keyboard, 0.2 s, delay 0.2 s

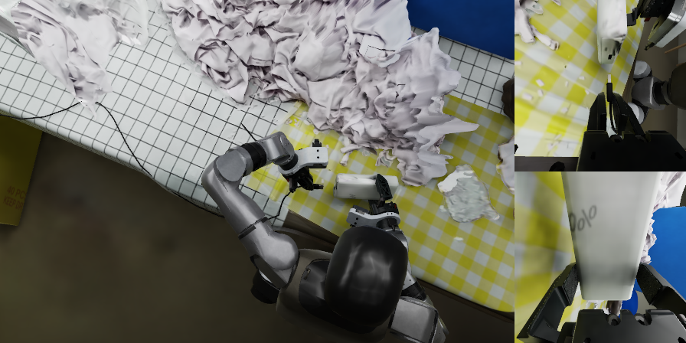R 299 1090 202, -7 43 90, 3 -90 44, 72. L 140 1091 206, 54 74 -39, -4 -44 -90, 8. Camera 1154, 0 98 22, 100 0 0

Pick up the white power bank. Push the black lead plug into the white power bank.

R> x42 L> d3 r1 x8
